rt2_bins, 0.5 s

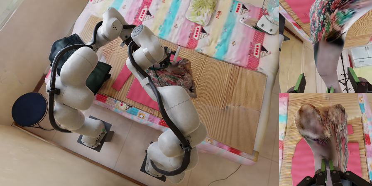R 533 -90 482, 16 -53 -83, -99 -11 -12, 9. L 562 78 425, -16 -73 -67, 98 -18 -3, 88. Camera 70 -92 1338, 25 11 -96, 38 -92 -1

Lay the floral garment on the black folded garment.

0 128 128 128 128 128 128 255 124 97 104 128 128 128 1
